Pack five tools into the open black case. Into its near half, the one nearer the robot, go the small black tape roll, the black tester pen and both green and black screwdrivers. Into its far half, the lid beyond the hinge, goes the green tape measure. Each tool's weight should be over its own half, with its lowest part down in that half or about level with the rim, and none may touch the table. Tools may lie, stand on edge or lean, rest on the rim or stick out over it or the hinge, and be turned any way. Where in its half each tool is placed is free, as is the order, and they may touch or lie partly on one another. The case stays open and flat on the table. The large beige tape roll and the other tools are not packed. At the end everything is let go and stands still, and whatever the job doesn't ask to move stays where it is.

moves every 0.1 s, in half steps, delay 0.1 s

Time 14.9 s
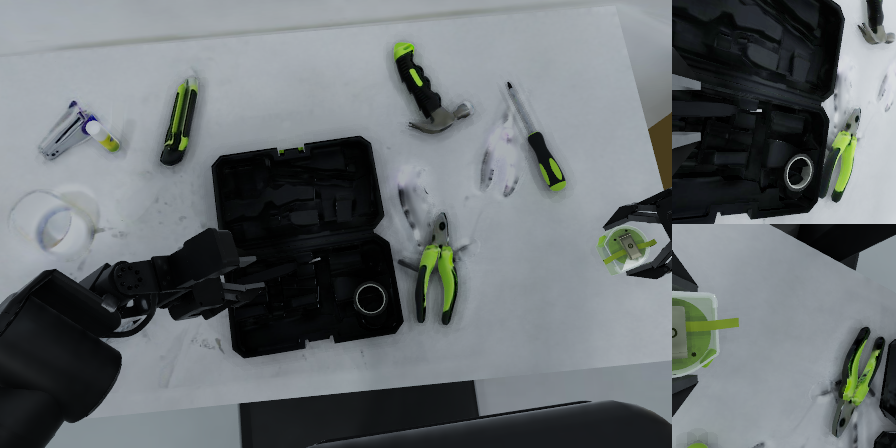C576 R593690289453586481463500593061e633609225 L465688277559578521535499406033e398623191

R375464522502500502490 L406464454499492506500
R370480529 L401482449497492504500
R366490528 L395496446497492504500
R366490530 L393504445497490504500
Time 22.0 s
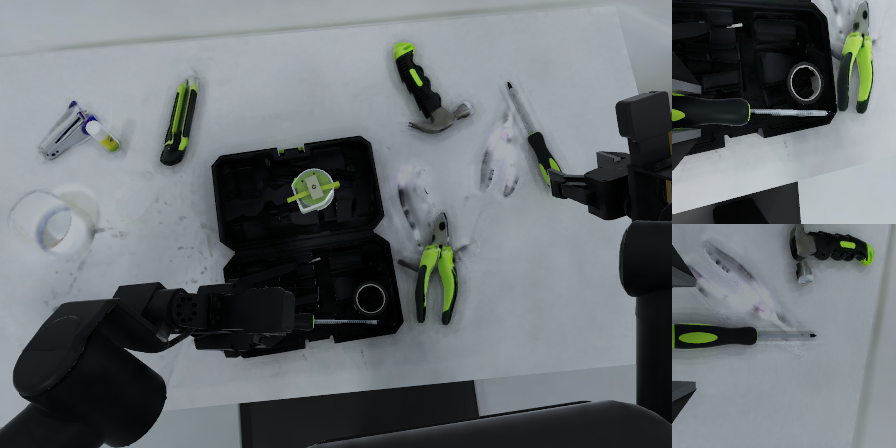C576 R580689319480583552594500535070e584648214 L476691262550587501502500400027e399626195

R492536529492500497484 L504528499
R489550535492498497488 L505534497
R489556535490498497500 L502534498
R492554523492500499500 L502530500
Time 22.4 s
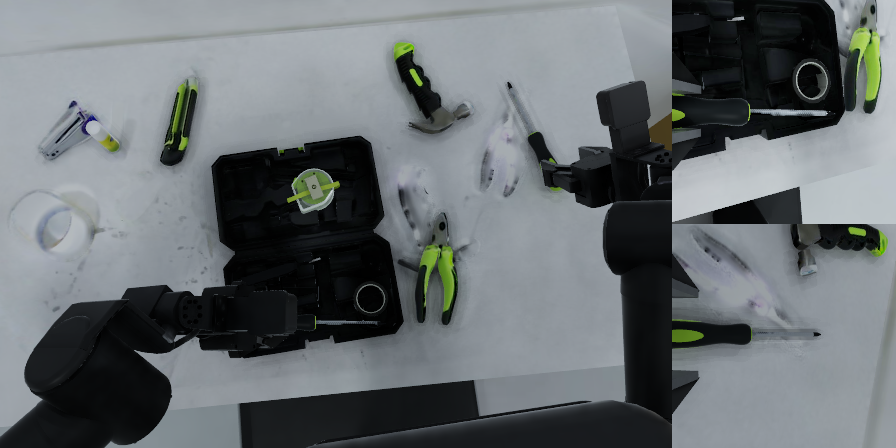C576 R579697324482586548594500535055e583649219 L476697262550587501502500400027e400628195

R493544517e502500514 L500526500
R497534506e510498503 L502518500
R504524503 L500514500
R500512500 L502508500
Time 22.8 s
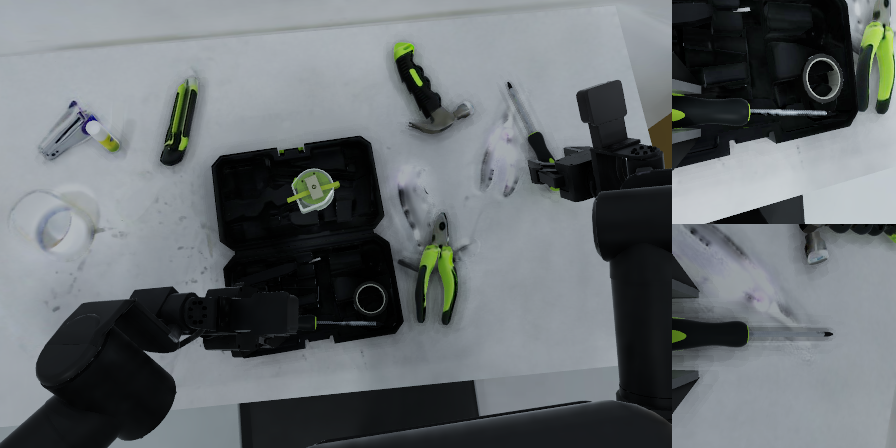C576 R578705327482587546594501535055e583649223 L476701262550587501502500400027e401629195

R500504500
hold
hold
hold
R500502500500500500460 L500498500500502500514
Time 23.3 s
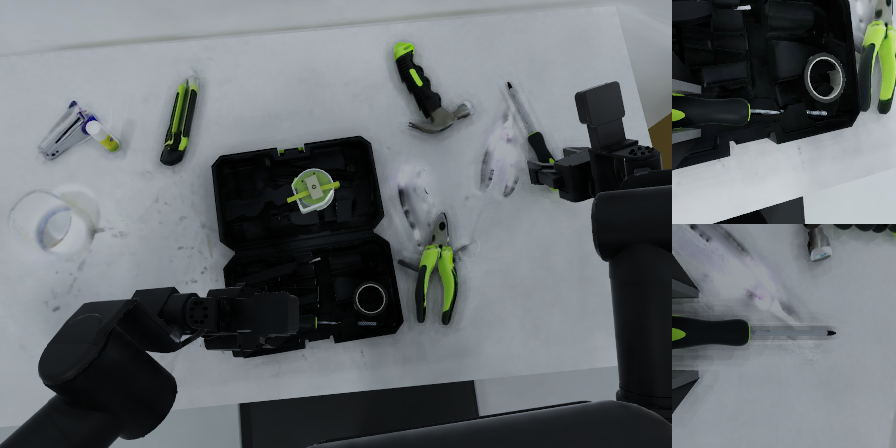C576 R578706327482587546594500535055e583649223 L476702262550587501502500400027e402629195

R500502500500500500460 L500498500500502500512
R500502500500500500460 L500500498500500500509
R500500500500500500474
R500500500500500500474
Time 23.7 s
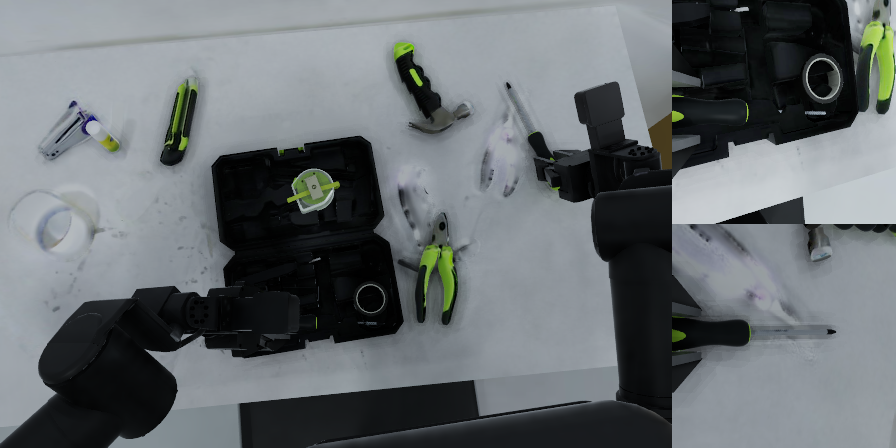C576 R578706327482587546593500535027e583649223 L476702262550586501502500400037e402629195

R500500500500500500474
hold
R500474500 L498482500
R500448500500498500490 L498464500
R484412496502480498490 L495440503500496498500
R468392487502464498490 L493424503501490496500
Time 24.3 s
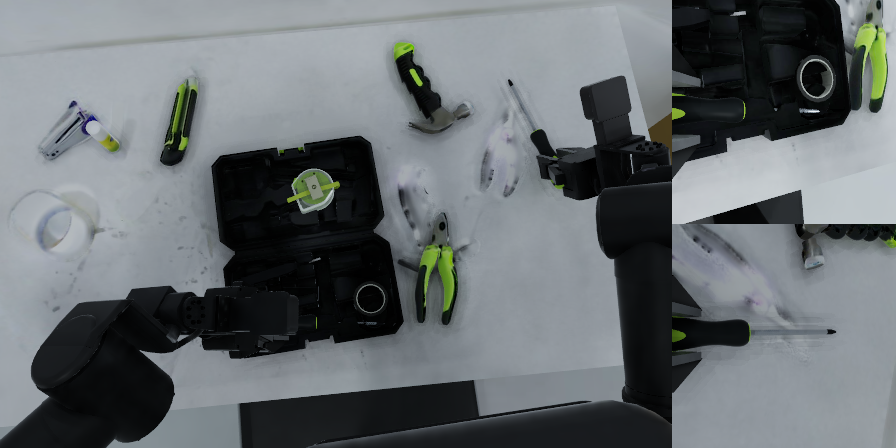C576 R577700326480587545593502538027e586648224 L476697262550586501502500400037e400627195

R434412468504452499490 L468420511503484494500
R404438451502444498490 L447422516501482494500
R385472434500442498490 L419442524503480496500
R385488434500442498490 L409456529503478494500
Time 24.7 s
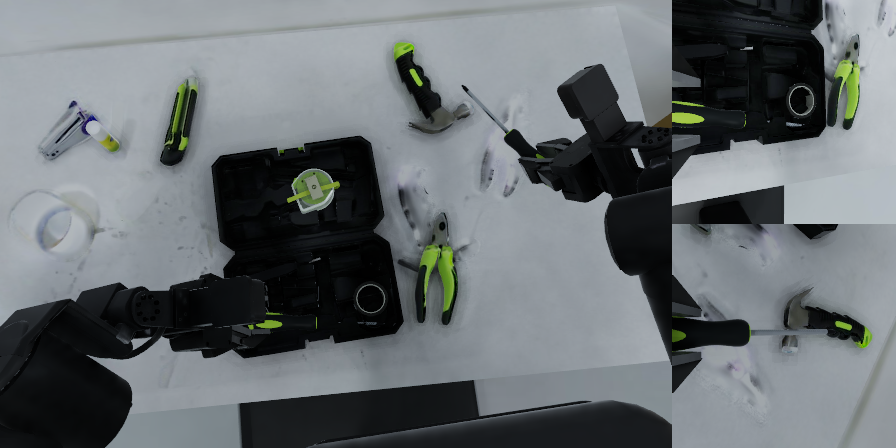C576 R561684319466586537574501567027e600643226 L469681264554584507513500401037e396620190

R379500429498440500490 L397474527501478494500
R383498434500442498490 L395484529503478496500
R382498436502442500490 L395490529503476496500
R380498436502442500490 L395492529501476494500
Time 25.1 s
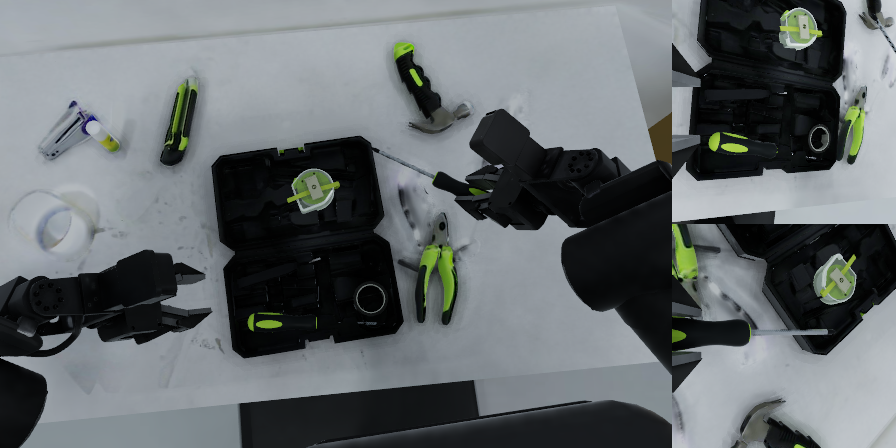C576 R537684305454587520541501591027e605640230 L450676270556581516527500404037e394614182

R385498434500442500490 L397492529501476494500
R384498436500442500490 L399490529503478494500
R390502441502444498490 L409490527505480495500
R390504441502446498490 L415492526503480496500
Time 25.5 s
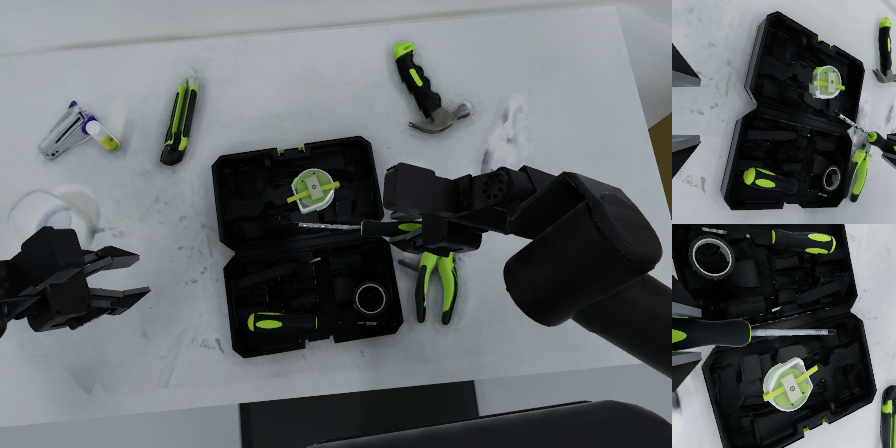C576 R513684292450586500501501600027e602639241 L430674275556579525541500409037e397614177

R410516452500456500490 L430492520503484496500
R427528463500462500490 L440492519503488496500
R463540480500476498490 L453494515502490498500
R487542492500488500490 L464494513502494498500
